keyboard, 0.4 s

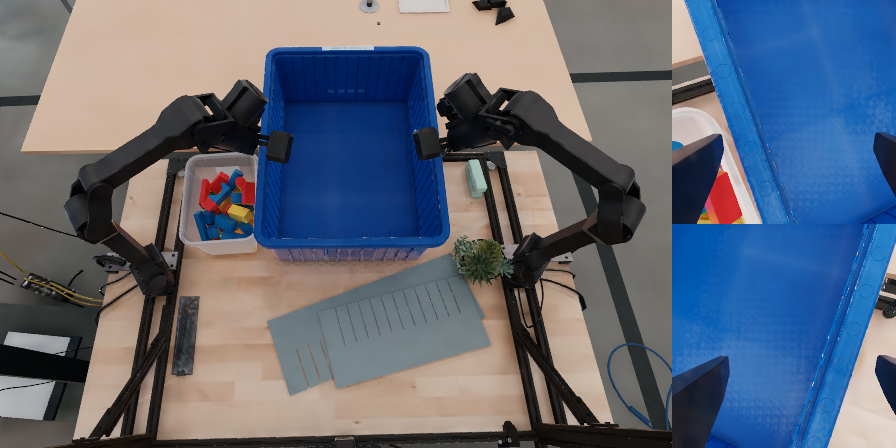R 225 738 538, -32 85 41, 92 18 35, 75. L -160 743 536, 31 85 43, 92 -17 -34, 77. Camera 1022, 0 91 42, 100 0 0

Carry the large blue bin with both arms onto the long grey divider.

R> d12 f24 w41 k7 e15 l3 z2 L> a5 f21 w43 k6 q16 j3 x2
